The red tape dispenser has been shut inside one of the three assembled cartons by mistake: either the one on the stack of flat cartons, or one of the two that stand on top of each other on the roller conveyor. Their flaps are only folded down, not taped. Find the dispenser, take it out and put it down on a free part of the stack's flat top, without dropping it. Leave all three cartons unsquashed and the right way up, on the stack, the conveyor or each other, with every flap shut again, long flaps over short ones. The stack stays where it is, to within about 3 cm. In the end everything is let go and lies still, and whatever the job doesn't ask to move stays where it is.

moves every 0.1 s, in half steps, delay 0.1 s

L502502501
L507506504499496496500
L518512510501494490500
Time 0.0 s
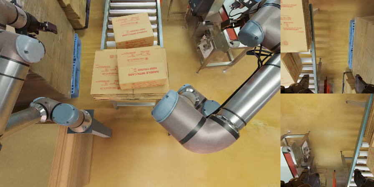C568 R613638394503587549400504499088 L382640390500587548400500500088

L530518516499488483500
L544528521499484477500
L556536527497478470500
L568544531497474463500
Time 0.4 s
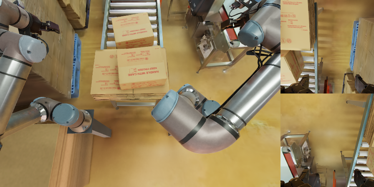C568 R613638394503587549400504499088 L385642392503587549400506495088

L580550533496470456500
L590556534494466449500
L599562533491462444500
L606566531489460439500
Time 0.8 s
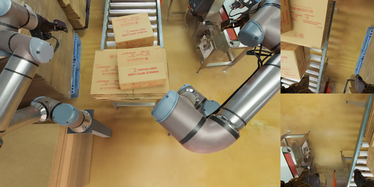C568 R613638394503587549400504499088 L394648395512587548404523483088

L611570527485458436500
L615572521480456434500
L620574515477456431500
L620574506471454429500
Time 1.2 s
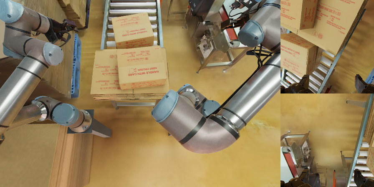C568 R613638394503587549400504499088 L407656399526584547418545465088

L621572498467454428500
L620570489463456429500
L618568480458458429500
L614566473454458430500
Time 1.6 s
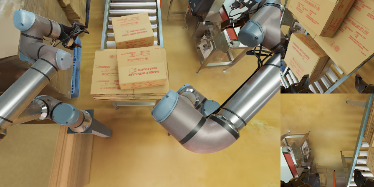C568 R613638394503587549400504499088 L422665399542580543443560445088

L609564463451460433500
L604560454446462436500
L596554446445466437500
L590550439442470441500
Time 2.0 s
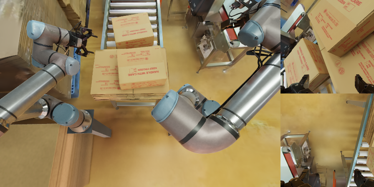C568 R613638394503587549400504499088 L435672396558573537471560425088

L581544434442472445500
L573540432441476449500
L564536429442478453500
L556530428444480458500
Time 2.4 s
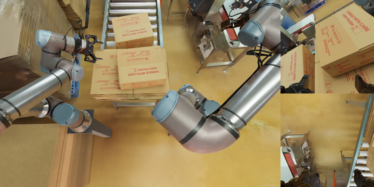C568 R613638394503587549400504499088 L445678388570565528494544411088

L549526428447484461500
L542522432450486466500
L536518436455488470500
L528514442460492476500
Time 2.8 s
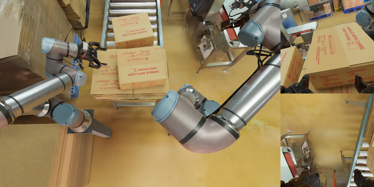C568 R613638394503587549400504499088 L452681380579558520507523403088

L523512451466494480500
L518508460472496484500
L512506470480496489500
L509504480487498494500
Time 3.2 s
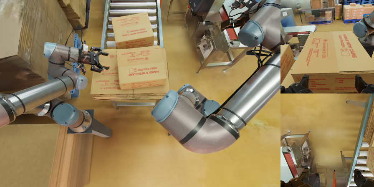C568 R613638394503587549400504499088 L455683374583553514512508401088

L504502489493498496500
L503502492
hold
hold
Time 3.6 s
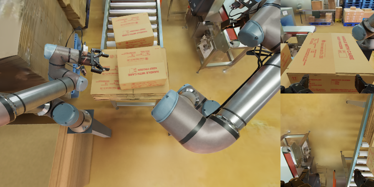C568 R613638394503587549400504499088 L455683372584552513513503401088

hold
R497502501
R494506506500502506500
R485512512498506512500
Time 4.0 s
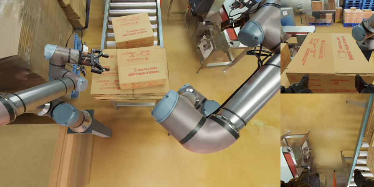C568 R613638394503587549400504499088 L455683372585552513513503401088

R477520520497512520500
R466528527494516530500
R453536533492522537500
R442544540489526545500
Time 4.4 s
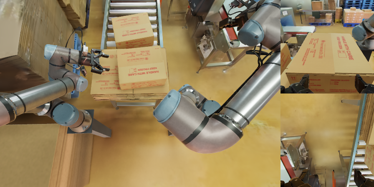C568 R610640396498588548400496503088 L455683372585552512513503401088

R430552544485530552500
R419558547481534557500
R408564549475538561500
R399568549470542564500
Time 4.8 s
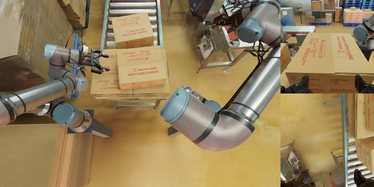C568 R602646401486588545404477515088 L455683372585552512513503401088

R390572546463546566500
R380574542457548566500
R374576536451550566500
R369576532445550564500
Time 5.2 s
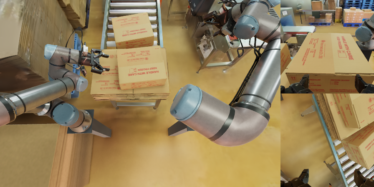C568 R590654407469588536418456537088 L455683372585552512513503401088

R365576525439550562500
R363576520436550559500
R363574511432550553500
R365572506429548548500
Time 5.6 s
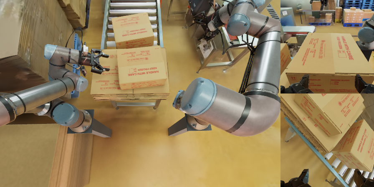C568 R574663410453585524442449563088 L455683372585552512513503401088

R367568500429546544500
R373564496429542537500
R380560492430540534500
R391556487434536528500
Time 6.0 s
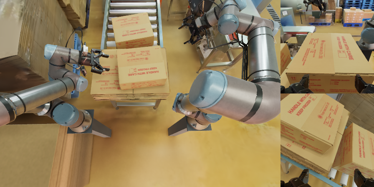C568 R558671411440579510465462586088 L455683372585552512513503401088

R399550485437532523500
R413544484445528520500
R425538485453522514500
R441530487461518510500
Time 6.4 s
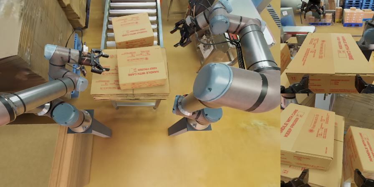C568 R546677409433574499481483597088 L455683372585552512513503401088

R457522490472512508500
R473514493482508504500
R483508494489504503500
R491504497495502503500
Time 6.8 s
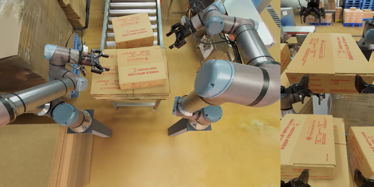C568 R540680408430571494487496599088 L455683372585552512513503401088

R494502498
hold
hold
hold
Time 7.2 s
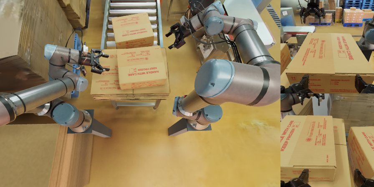C568 R539680408429570493487497599088 L455683372585552513513503401088

hold
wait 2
R499512502500500500460 L503510503500500500460
R497522501499500502460 L507522504501500498460
R495534503499500502460 L511532506499500496460
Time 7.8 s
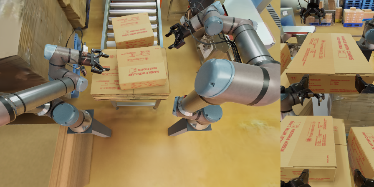C568 R539681408429570493488497599088 L455683372585552513513503401088

R495540503 L515540505
R492542504499500502460 L517544506500502494460
R492542504501500503460 L518544504500502494460
R492540504501500504460 L516542503502502494460
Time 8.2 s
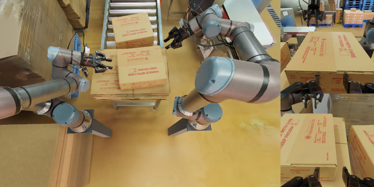C568 R539685408428569493488498599048 L457687373586550513513503401048

R495538503501500504460 L514538503502502494460
R495536503501500504466 L514536503502500494460
R497528503501500503481 L510528501499500496469
R497524503500500500492 L510524501499500496485
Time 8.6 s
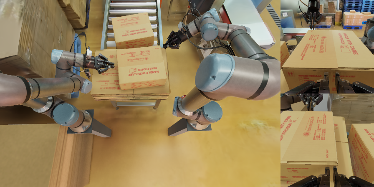C568 R538690408427568493488497599008 L458692373587548513513504401012

R495522503500500500493 L510522501499500496492
R496520501 L510522501499502496495
R494520500 L510520501
R494516500 L513516500
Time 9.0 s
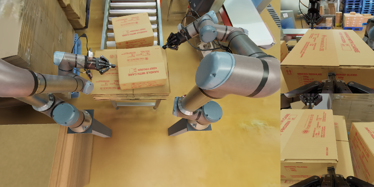C568 R537693409427568493488497599000 L459695374588546513513503401000

R491512501 L513512500
R489508501 L515508499
R491504501 L515506501
R492502499 L515504501
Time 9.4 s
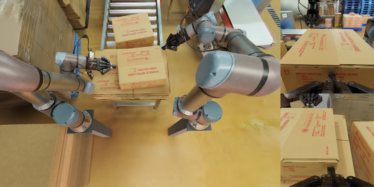C568 R536694408427568493488498599001 L461696374588546512512503401000

R492502499 L513502500
R492500499 L512502502
R494500500 L510500501
R494500500 L508500501
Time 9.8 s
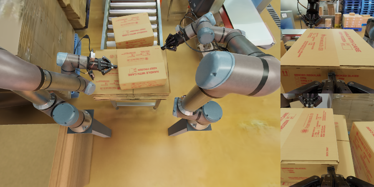C568 R535694408427568493488498599001 L462697374588546512512503401000

R494500500 L506500500
R492500499 L504500499
R492500499
R492500499 L504500501
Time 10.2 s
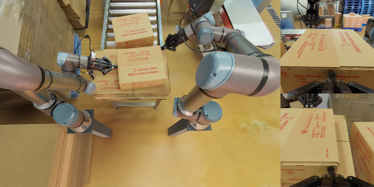C568 R534695408427568493488498599001 L463697374588546512512503401000

R492500499
R492500499
R492500499
R492500499
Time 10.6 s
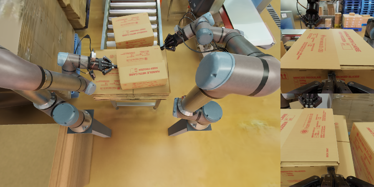C568 R533695408427568493488497599001 L463697374588546512512503401000

R492500499
R492500499
R494500500
R496500501
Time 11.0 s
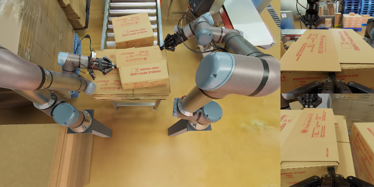C568 R532695408427568493488497599001 L463697374588546512512503401000

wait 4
R504500501
R510500501
R510500501 L498492499
R510500501 L497482501
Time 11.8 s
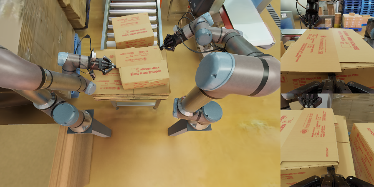C568 R532695408427568493488498599001 L463697374588546512512503401000

R508498503 L497478501
R506498502 L497476503
R503498503 L499470504
L499462504
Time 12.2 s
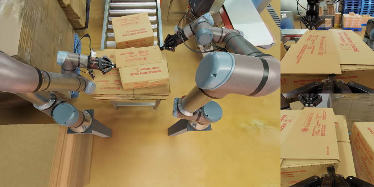C568 R533695408427568492488498599001 L463695374588546512512503401000

L499464504
L501460504502498501500
L500458506
L502464507
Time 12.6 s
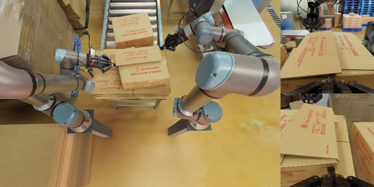C568 R533695408427568493488497599001 L463691375588546512512503401000

R501496498 L505462510501498503500
R501490496 L508462513501500504500
R503486497501500498500 L509460516
R509466492501500496500 L506450525499500508500
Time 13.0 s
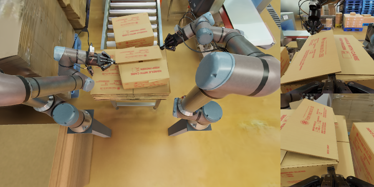C568 R533694408427568493488497599001 L464686376587547513513503401000

R514448490501500492500 L503442535499500508500
R519430487501500490500 L499434542499500510500
R522420486501500490500 L495430547499500510500
R520412484502500488500 L493430552498500512500
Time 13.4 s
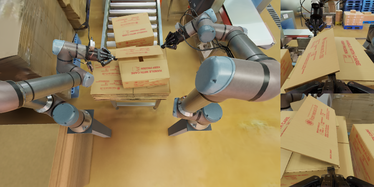C568 R535689407429570493487497599001 L464680380586550512513503401000

R519410481502500488500 L492432556498500512500
R516406478500500487500 L489434564500498513500
R511402474501500485500 L487436570500498513500
R508412475500500487500 L487446563501498511500
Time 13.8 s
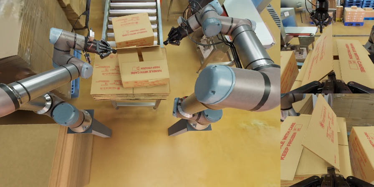C568 R537678405433574494487497599001 L464672386583554512512503401000

R503422478500500487500 L489452558499500508500
R501446484501500492500 L491468539
R502466488 L494480525
R500482494 L496488513
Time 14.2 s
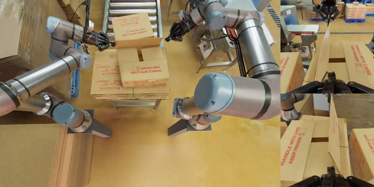C568 R538668403436577494487497599001 L463667393581558512513503401000

R499492496 L497494508
R499496497 L499496504
hold
hold
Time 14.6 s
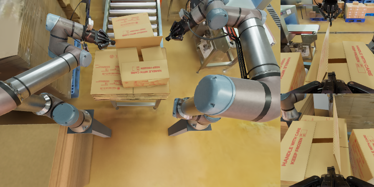C568 R538667403437578494487497599001 L462666394581558512512503401000

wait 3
R499494510499502502500 L496506499
R496488520499504504500 L492510497500504500500
R494482530501506504500 L489514496
R492478537500508506500 L486516497499508502500
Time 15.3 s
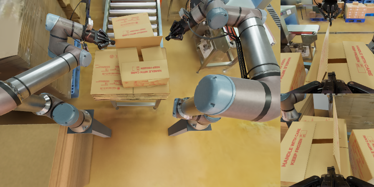C568 R538666403437577494488497599001 L462666395581558512512503401000

R491476539500508506500 L484518497499508502500
R493480534500508506500 L486514497499506502500
R488486530499504504500 L479512499501504504500
R483490526 L470510501
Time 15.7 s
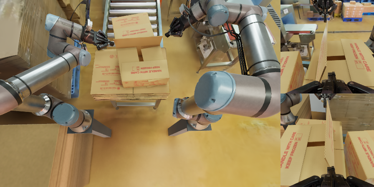C568 R537663407435576496491497600001 L460668394581558509509503400000

R480494523 L461510502500502506500
R476496522 L457508503500502506500
R470498513501500503500 L464514507499500508500
R464498507 L473520512499500510500
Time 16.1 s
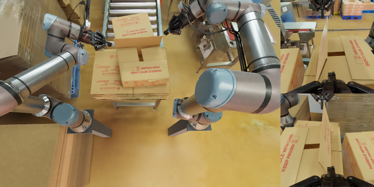C568 R534662410434575496491497600001 L456669394579560509508503400000

R458500501501500504500 L482526517499500510500
R453500495 L487530521499500510500
R452502492498500506500 L489534522499500510500
R456502492 L491530520499500510500
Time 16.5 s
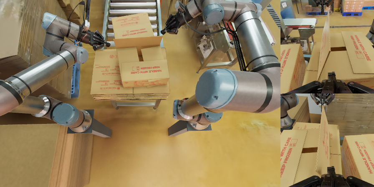C568 R530662410433574497491497600001 L454672396577563508508503400000

R466506482 L494530519499500508500
R475510473 L495530515500500506500
R482512465 L497530514500500506500
R487510464 L498526512
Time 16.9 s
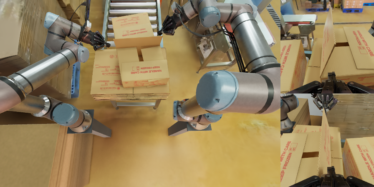C568 R525662408432573496491497600001 L453675398575566508508503400000

R494514462 L499524510
R496516461 L499524508
R499518458 L500524506499500504500
R502520456 L500524506
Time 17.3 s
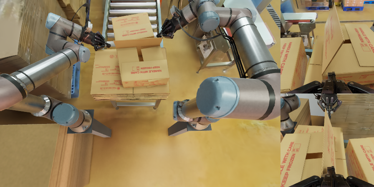C568 R524664404432573496491497600001 L453678399574567508508503400000

R504520455 L500524506
R504520455 L502524507501500504500
R506522456 L502524507
R504520461 L503522505
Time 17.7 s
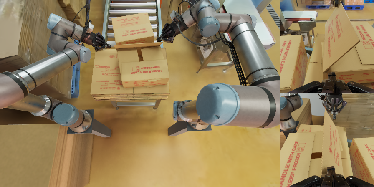C568 R524666398432573496491497600001 L452681400573568508508503400000

R506524464 L503522505
R504528468 L503520505499500504500
R504534470 L501520504
R504538470 L501520504
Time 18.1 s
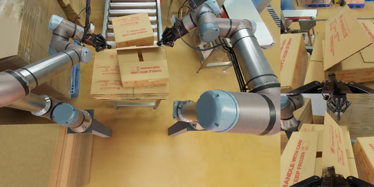C568 R525668394432573496491497600001 L453683401572569508508504400000

R504540470 L501518504
R504540470 L503518505
R506540470 L503518503501500503500
R504536474 L501518503
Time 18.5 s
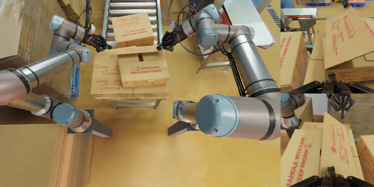C568 R525673390432573496491497600001 L453685402572569508508503400000

R505538478 L501514503
R504542482 L502510501
R503544484 L500506500
R503548484 L500504500
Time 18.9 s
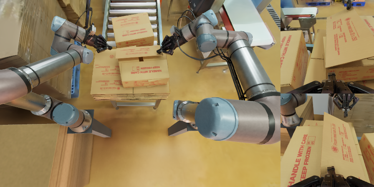C568 R525677387432573496491497600001 L453687402571570509508504400000

R503548484
R504542489
R503536491
R502532494
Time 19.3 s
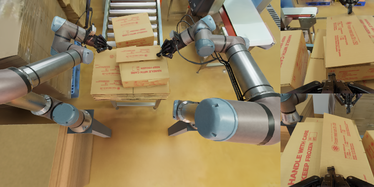C568 R526683385432573496491497600001 L453687402571570509508504400000

R503528497
R503528499
R503526499
R503526499
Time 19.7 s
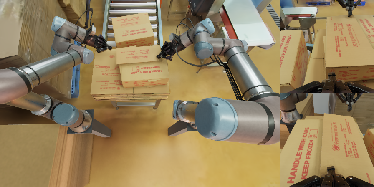C568 R526686385432573496491497600001 L453687402571570509508504400000

R502520501
R502514501
R502510501
R502506501
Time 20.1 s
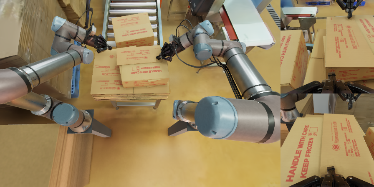C568 R526688385432573496491497600001 L453687402571570508508504400000

R509494499501500503500
R515484499
R520476498
R528478499
